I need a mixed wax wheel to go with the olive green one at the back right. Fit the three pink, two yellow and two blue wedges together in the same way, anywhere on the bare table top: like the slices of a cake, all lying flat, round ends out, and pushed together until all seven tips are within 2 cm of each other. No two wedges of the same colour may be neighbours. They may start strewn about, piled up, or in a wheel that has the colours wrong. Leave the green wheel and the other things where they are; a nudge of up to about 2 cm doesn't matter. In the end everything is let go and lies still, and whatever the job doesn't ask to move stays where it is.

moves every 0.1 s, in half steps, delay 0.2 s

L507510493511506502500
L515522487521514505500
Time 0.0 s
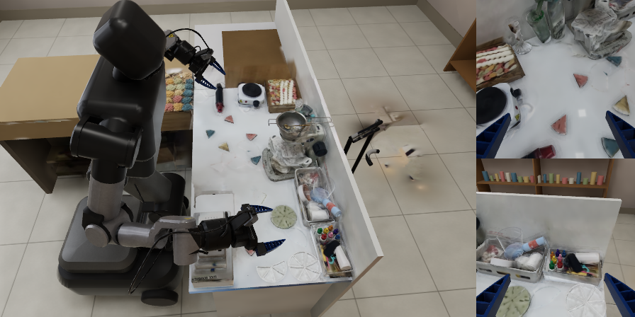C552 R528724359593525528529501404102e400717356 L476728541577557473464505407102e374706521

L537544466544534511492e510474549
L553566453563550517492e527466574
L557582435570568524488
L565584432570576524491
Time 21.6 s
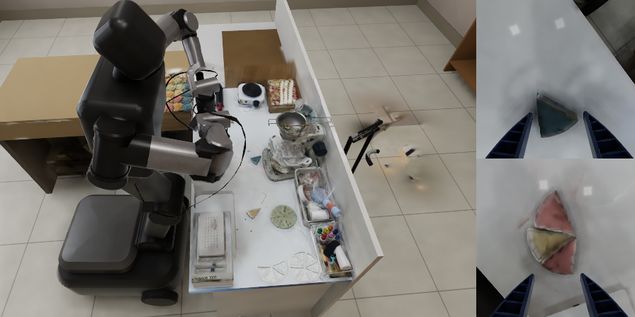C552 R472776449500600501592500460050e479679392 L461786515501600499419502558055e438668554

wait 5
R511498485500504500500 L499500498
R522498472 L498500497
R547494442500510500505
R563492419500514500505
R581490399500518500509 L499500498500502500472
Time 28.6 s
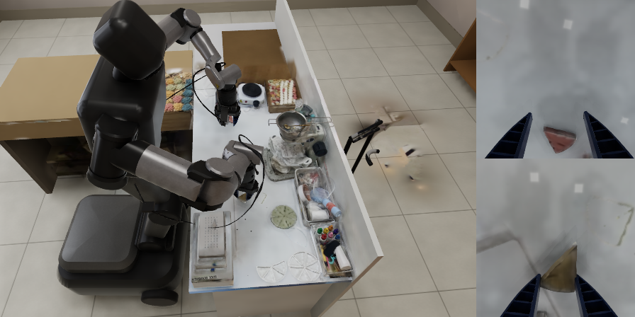C552 R500778417500600501597500476035e480674366 L485776523501600499400501503055e442667553

R435498602501440502490 L500500559502476499500
R459498570502458499490 L501502522499490498500
R475500542500474500490 L501500509
R490500517500488500490
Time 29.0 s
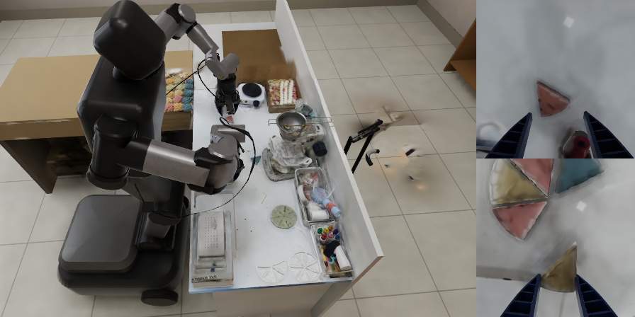C552 R488778436499600501599501517035e481677380 L484776538501600500402501479055e437664555

R496498508 L504500502
hold
hold
hold
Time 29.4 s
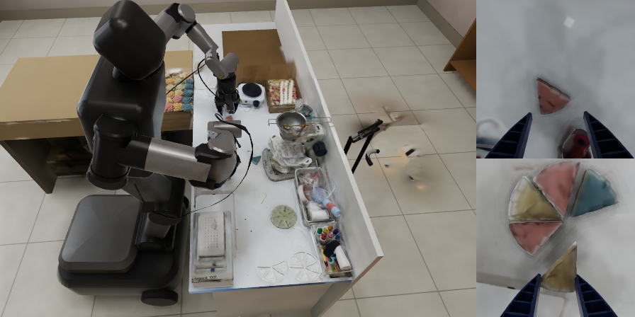C552 R484778441499600501596501528035e480678385 L484776539501600500403501478055e437664555

hold
R497510502
R493520505
R484532509
R481540511
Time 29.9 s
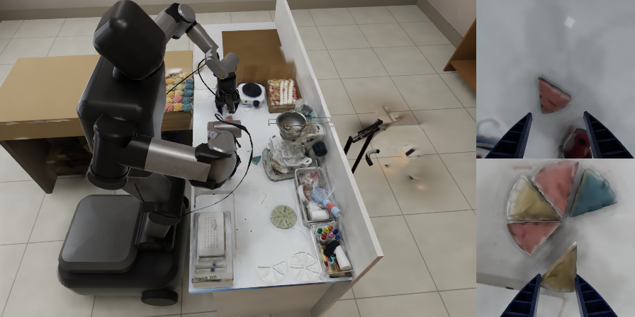C552 R485779441500600501596500529035e480678385 L484776539501600500403501477055e437664555

R484530509
R490516507
R496508505500500500514
R497506502500500500508
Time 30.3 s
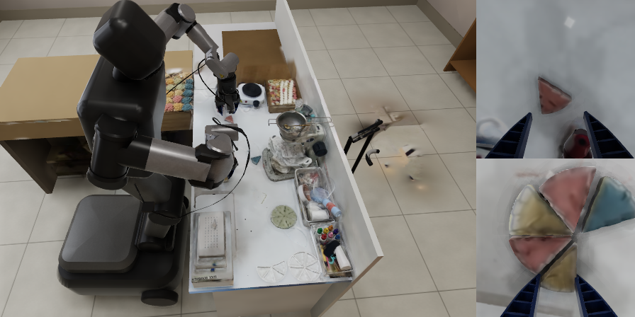C552 R482785443499600501596500529035e479682388 L484776539501600500403501477055e437664555

R498504501500500500505
hold
hold
hold
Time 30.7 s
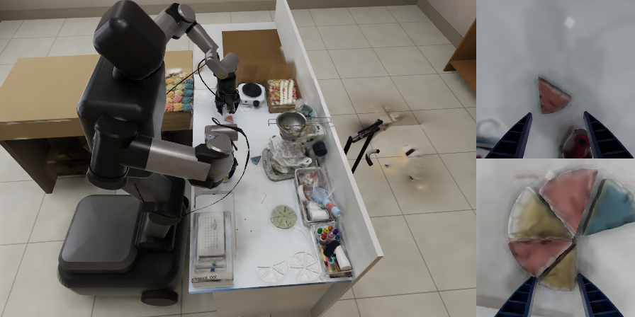C552 R482786443500600501596500529044e478682388 L484776539501600500403501477056e437664555

R498490501 L502514499
R498480501 L502528499
R501464502 L499542498
R503454500 L496550501
R506458501 L496538501
R504466499 L495522503
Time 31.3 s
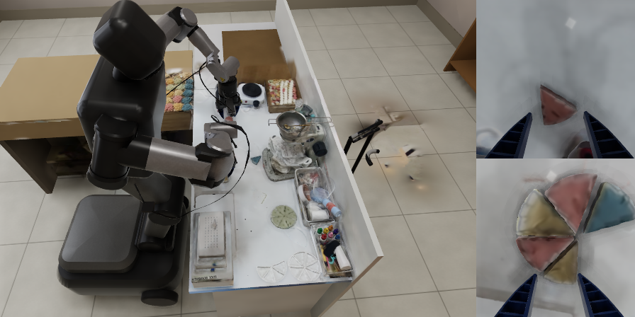C552 R481781443499600501596501529044e479680388 L486782539502600499403502477056e439668554

R503482500 L498508504
R503492500 L497504502
L497502502
L496502501
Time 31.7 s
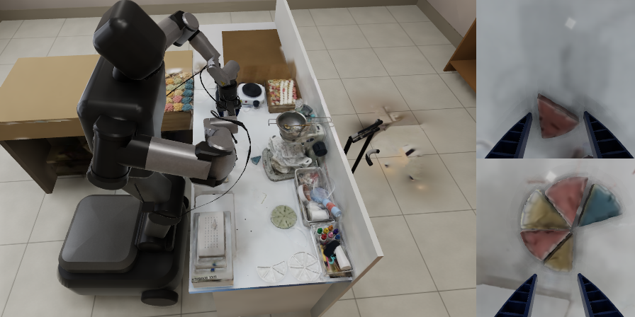C552 R481776443499600501596500529044e480677387 L486786538502600499403501477056e440671553

L496502501
L496502501
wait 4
R491496484500488500500 L500500500500500500472
R484494467500478500500 L500500500500500500472
R466488426500452500508 L500498500500500500484
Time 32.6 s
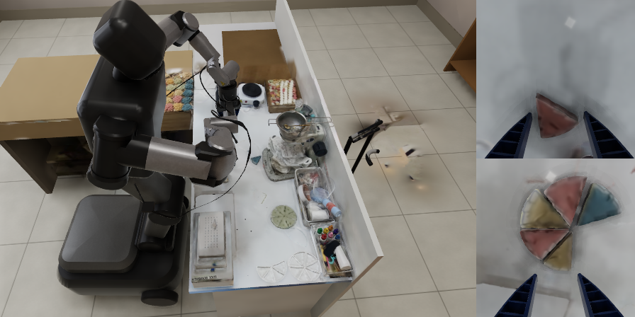C552 R481776443499600501595500530044e481676385 L485786539501600500403501477050e440671553

R450482398500428500508 L500498500500500500489
R442480382498422501511 L500480500500500500489
R442478382500422500508 L501462502500500500489
R457484411500444500507 L510456469502524499490
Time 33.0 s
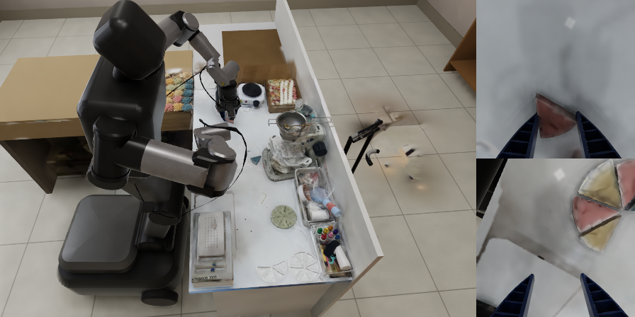C552 R474773428499600501576500565052e482671373 L485786539501600499403501477039e440670553

R469492441500466503500e483498441 L515458434502548499490
R487496478501484502500e486514466 L520476389499578498490
R493500493 L521492370499596498490
L520498354497600500490
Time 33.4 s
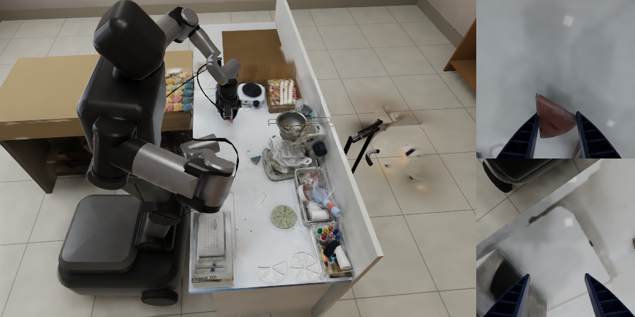C552 R467770412499600501548500588060e480666359 L486779530501600501400501502039e441668553

L523498359498600501490e556556451
L522498357500600500490e558558440
Re495512496 L524498356497598500490
Re495514496 L523498359497600500490
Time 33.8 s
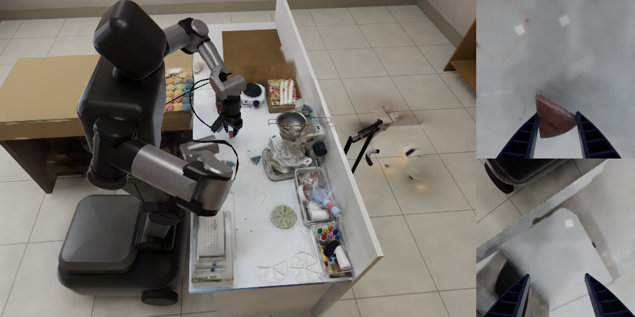C552 R466769412499600501548500588060e479667357 L489778502500600500428500569039e452676544

L524498361499600498490
L522498367499594498490
L520498376500590500490
L516498415502562499490
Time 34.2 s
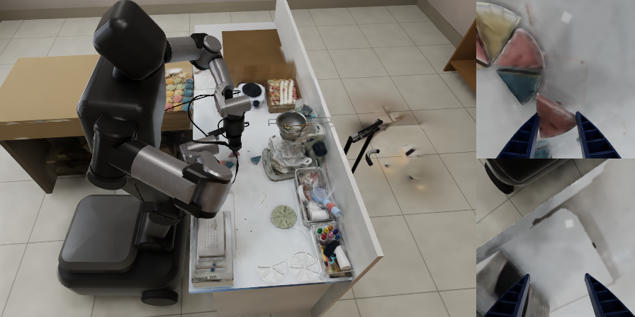C552 R466770412498600501548500588060e479668356 L493779472499600498494502600039e465683528

L513498445500536497490
L508500480502516499490
L503498493
hold
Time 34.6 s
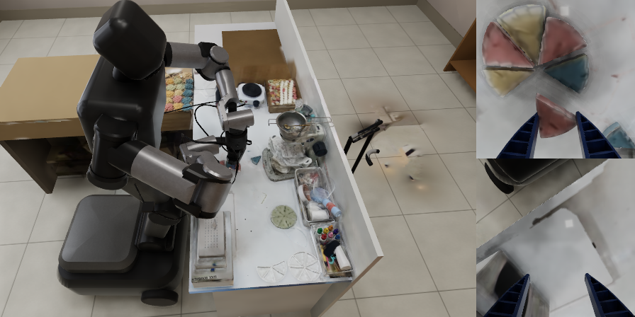C552 R466770412498600501548500588060e479668356 L495778456500600499534501594039e472684514

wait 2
L498510504
L495520506
L487532509
L482538510
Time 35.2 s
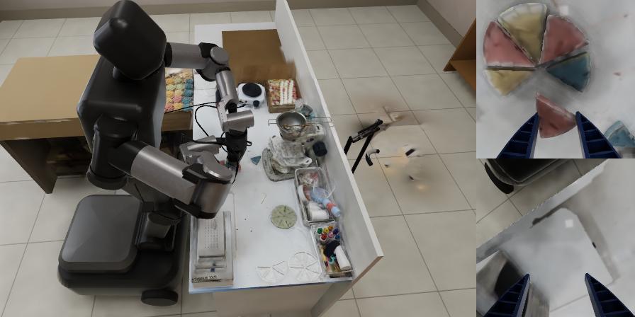C552 R466770412499600501548500588060e479668356 L495779456500600499535501594039e473685513

L484530509
L491518504
L497508500500500500514
L498504501500500500509
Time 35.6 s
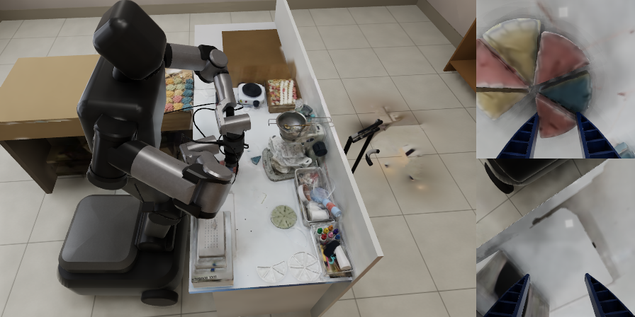C552 R466770412499600501548500588060e479668356 L493785458500600499535501594039e471688514

L500502500500500500505
hold
hold
hold
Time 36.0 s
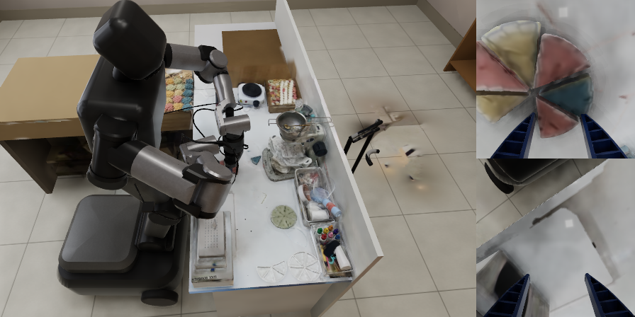C552 R466770412499600501548500588060e479668356 L492786458499600499535501594048e471688514

hold
L500482500
L500464500
L538454515500474490500
L572456530502450482500
L601470546502432474508
L614484552498420470508
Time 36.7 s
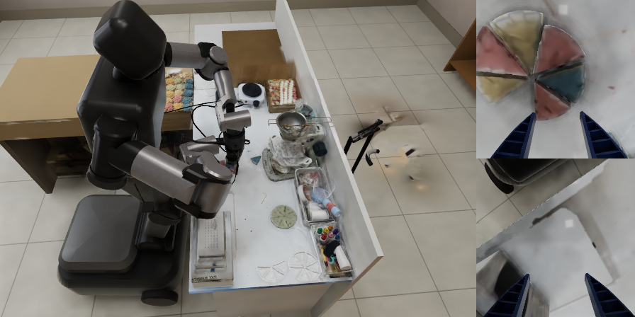C552 R466770412499600501548500588060e479668356 L496780460503600500522499598047e471685516

L587492544498440477507
L554496525497464485500
L524498510497482492500
L507498503
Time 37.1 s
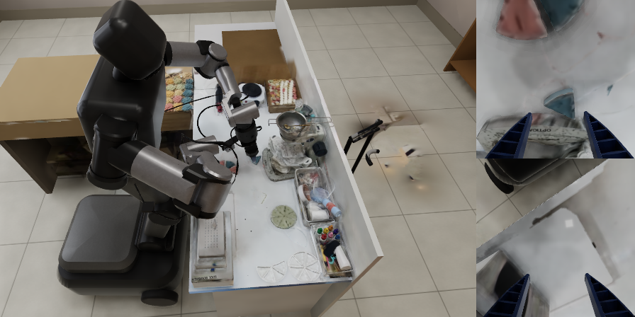C552 R466770412499600501548500588060e479668356 L514777469519598505479499598056e471684518

hold
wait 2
L500512497
L500528497
L497544500
